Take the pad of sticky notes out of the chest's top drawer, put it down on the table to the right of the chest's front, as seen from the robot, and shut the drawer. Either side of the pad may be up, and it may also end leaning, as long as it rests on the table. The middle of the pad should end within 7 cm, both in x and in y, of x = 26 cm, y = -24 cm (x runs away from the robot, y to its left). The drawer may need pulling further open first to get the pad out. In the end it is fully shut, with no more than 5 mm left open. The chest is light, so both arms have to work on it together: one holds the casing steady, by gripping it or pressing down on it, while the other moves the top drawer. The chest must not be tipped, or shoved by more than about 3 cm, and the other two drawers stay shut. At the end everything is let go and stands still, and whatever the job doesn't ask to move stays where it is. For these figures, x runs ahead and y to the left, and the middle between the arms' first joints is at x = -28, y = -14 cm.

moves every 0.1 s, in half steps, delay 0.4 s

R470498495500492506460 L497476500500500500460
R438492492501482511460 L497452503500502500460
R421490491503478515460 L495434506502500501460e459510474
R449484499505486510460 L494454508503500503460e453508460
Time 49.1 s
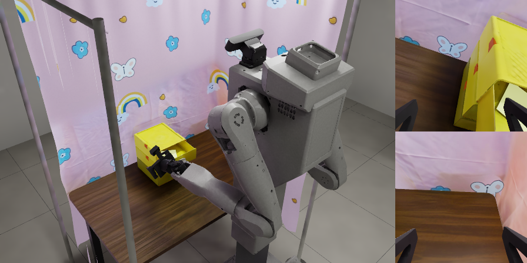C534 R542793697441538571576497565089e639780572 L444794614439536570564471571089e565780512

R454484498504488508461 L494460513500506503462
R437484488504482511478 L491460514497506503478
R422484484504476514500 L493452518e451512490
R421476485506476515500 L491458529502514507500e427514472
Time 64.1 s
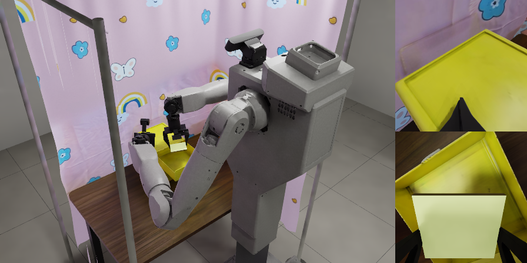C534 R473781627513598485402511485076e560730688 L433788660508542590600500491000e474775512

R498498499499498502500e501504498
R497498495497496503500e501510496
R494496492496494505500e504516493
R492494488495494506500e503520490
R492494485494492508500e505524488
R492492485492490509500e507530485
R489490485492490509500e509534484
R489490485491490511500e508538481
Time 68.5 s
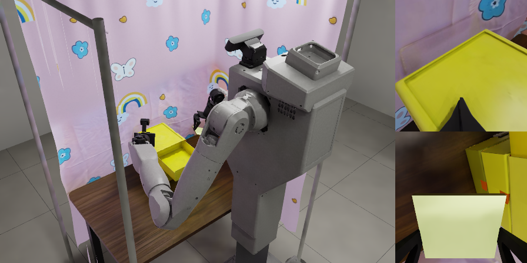C534 R500794681462592489414460469076e605787633 L433788660508542590600500491000e474775512

hold
hold
hold
R495530506501510493500
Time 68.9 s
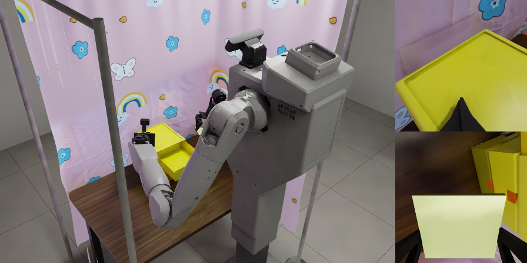C534 R502795682462592490413461468076e606787632 L433788660508542590600500491000e474775512

R490558512502518486500
R488560505499518489500e508494522
R485560503499518489500e519490540
R493568520503520484500
R500554537504520485500
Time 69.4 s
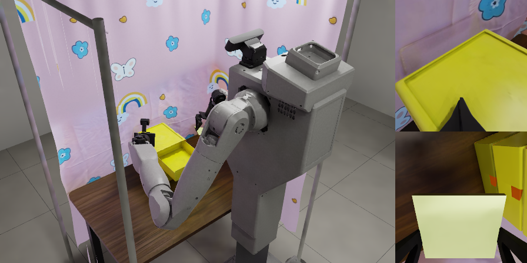C534 R502798684465593493411464471076e606787632 L433788660508542590600500491000e474775512

R492554519500518487500e494492529
R481560510500520487500e487492528
R484554516503518487500
R495554527503520487500
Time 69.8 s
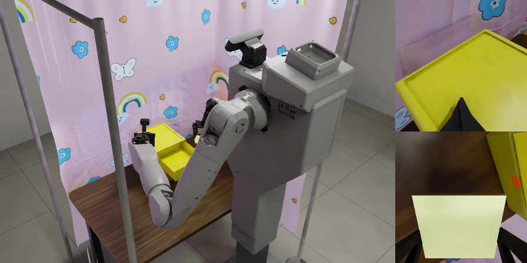C534 R500812686473596498405473484076e606786634 L433788660508542590600500491000e474775512

R487562518502520486500
R483554511499518489500e470494511
R483546504498512490500e476492516
R491536508499508492500
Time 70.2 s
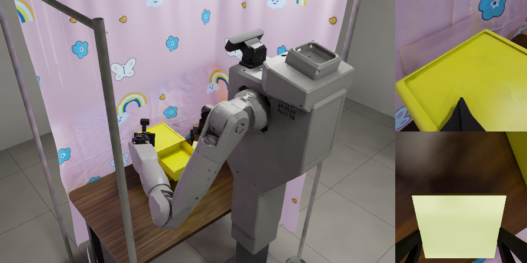C534 R498823688482598501402482496076e603786636 L433788660508542590600500491000e474775512

R495530512501508493500
R496518507501504496500
R496516502498502496500
R494516500
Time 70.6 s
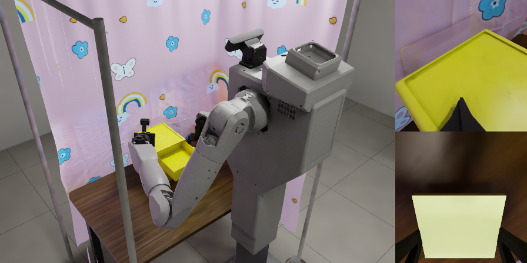C534 R496834688490599502401490506076e598785637 L433788660508542590600500491000e474775512

R494514500498500496500e496494517
R497514500e497494519
R499512504
R504512511
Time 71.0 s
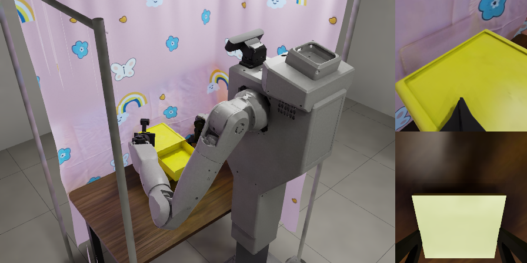C534 R496839690494600502401494510076e595785638 L433788660508542590600500491000e474775512

R505514510
R502510507
R500504506
R499500504e500496513
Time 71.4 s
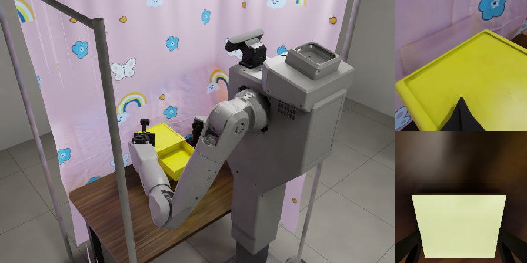C534 R495842688495600501400495509076e594784639 L433788660508542590600500491000e474775512

R499498504e500496513
R501498508
hold
hold
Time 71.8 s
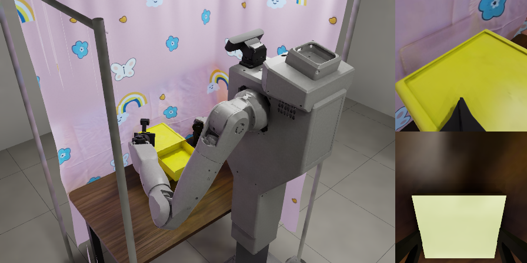C534 R495844689496600501401496509076e594784639 L433788660508542590600500491000e474775512

hold
R500498500498500499514
R500498500498500499514
R499480502504500508510
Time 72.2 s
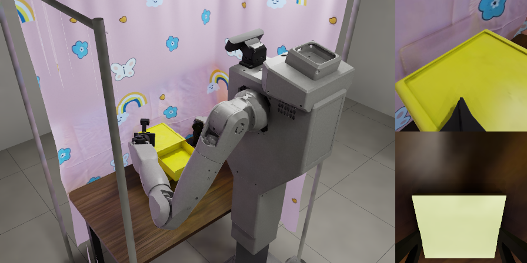C534 R495843690496600501401496509076e595784640 L433788660508542590600500491000e474775512

R500462500508500515500
R503452497512500520500
R507456498510500519500
R510478495505500510500
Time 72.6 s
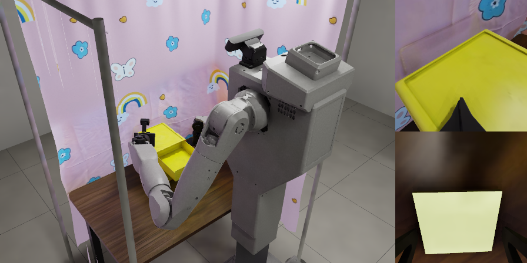C534 R495843690495600501401495509088e595784641 L433788660508542590600500491000e474775512

R508496496e516498506
R504504498e508498506
hold
hold
